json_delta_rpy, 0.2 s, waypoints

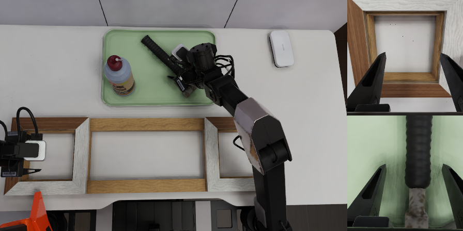R 483 -64 27, 47 46 -75, 70 -71 0, 66. L 202 306 138, 0 -36 -93, -100 0 0, 66. Camera 146 1 873, 21 -6 -98, -2 -100 6

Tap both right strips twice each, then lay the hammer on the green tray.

{"right": {"position": {"x": -18.6, "y": -16.6, "z": 37.4}, "rotation": {"roll": 0.1, "pitch": -0.7, "yaw": -0.1}}, "left": {"position": {"x": -0.1, "y": 0.0, "z": 0.0}, "rotation": {"roll": 0.0, "pitch": 0.0, "yaw": 0.1}}}
